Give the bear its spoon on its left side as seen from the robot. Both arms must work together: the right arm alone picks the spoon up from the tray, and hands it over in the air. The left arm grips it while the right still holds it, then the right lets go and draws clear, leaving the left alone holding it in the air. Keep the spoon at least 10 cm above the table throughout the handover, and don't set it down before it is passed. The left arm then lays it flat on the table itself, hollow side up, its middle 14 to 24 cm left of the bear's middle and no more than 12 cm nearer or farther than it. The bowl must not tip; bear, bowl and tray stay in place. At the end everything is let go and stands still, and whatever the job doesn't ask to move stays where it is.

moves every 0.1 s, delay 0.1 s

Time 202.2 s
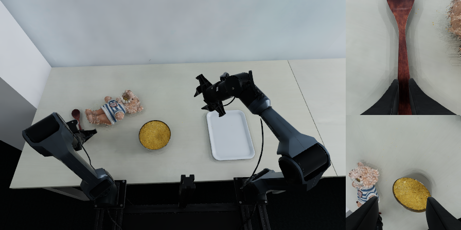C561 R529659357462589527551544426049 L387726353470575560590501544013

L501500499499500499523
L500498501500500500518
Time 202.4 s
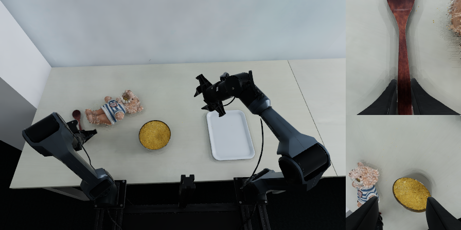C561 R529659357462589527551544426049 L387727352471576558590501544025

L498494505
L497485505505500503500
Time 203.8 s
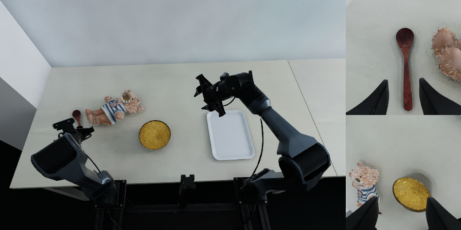C561 R529659357462589527551544426049 L389704349460560569589507545035

L496485507505500503500
L496488506505500503500
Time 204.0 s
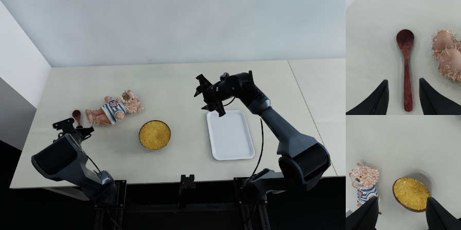C561 R529659357462589527551544426049 L388704349460560569589508545035

L497491505504500502500
L498493505503500502500
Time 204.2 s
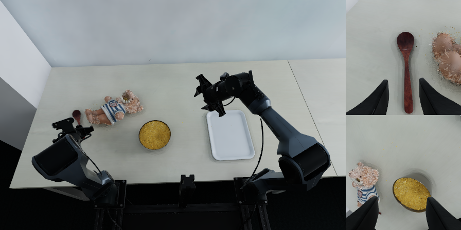C561 R529659357462589527551544426049 L388703350459558570589508545035

L498495503
L498497502
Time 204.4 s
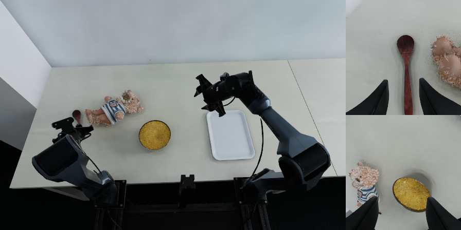C561 R529659357462589527551544426049 L388702350459557571589507546035

L498498501
L499498501
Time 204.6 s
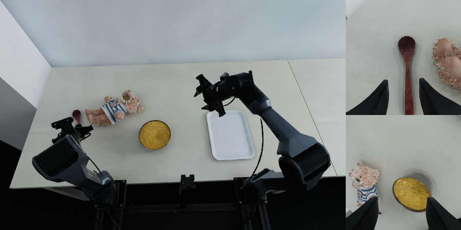C561 R529659357462589527551544426049 L388701350458557571589507546035

hold
hold
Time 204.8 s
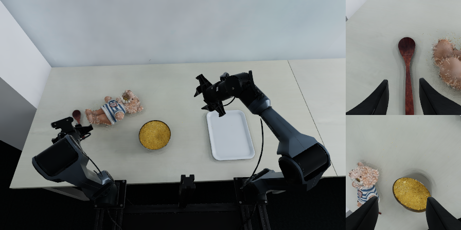C561 R529659357462589527551544426049 L388701351458556571589508546035

hold
hold
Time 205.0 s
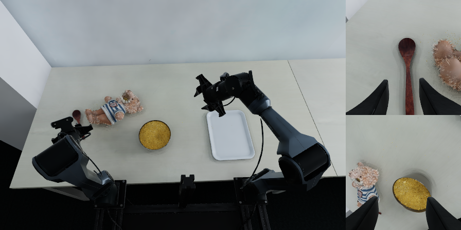C561 R529659357462589527551544426049 L387701351458556571589508546035

hold
hold
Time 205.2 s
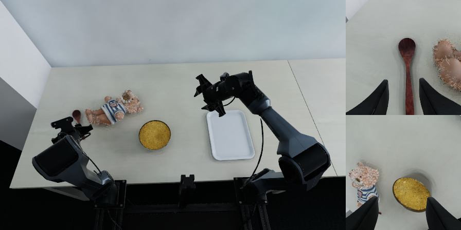C561 R529659357462589527551544426049 L387701351458556571589508546035

hold
hold
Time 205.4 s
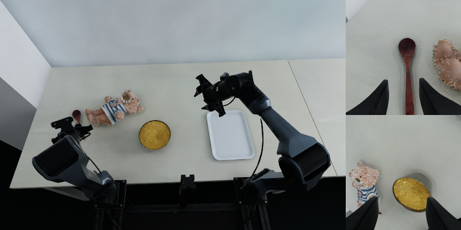C561 R529659357462589527551544426049 L387701351458556572589508546035

hold
hold
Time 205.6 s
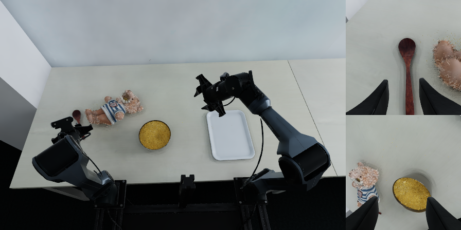C561 R529659357462589527551544426049 L387701351458556572589508546035

hold
hold
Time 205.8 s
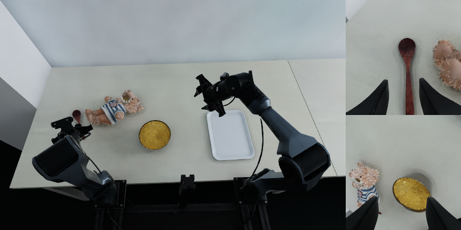C561 R529659357462589527551544426049 L387701351458556572589508546035

hold
hold
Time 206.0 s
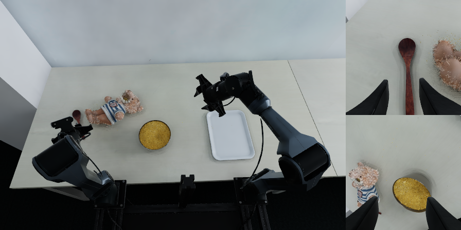C561 R529659357462589527551544426049 L387701351458556572589508546035

done
